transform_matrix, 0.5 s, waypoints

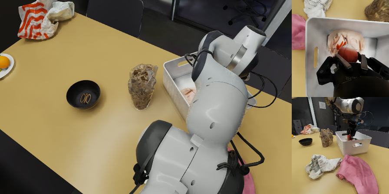R 687 -53 132, -19 16 -97, 60 80 1, 70. Camera 157 -4 849, 47 23 -85, 44 -90 0
matrix: -0.778 0.597 -0.193 0.687 0.576 0.802 0.159 -0.053 0.250 0.013 -0.968 0.132; gripper: 0.070

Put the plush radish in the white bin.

matrix: -0.758 0.625 -0.187 0.690 0.606 0.781 0.154 -0.055 0.242 0.004 -0.970 0.118; gripper: 0.030
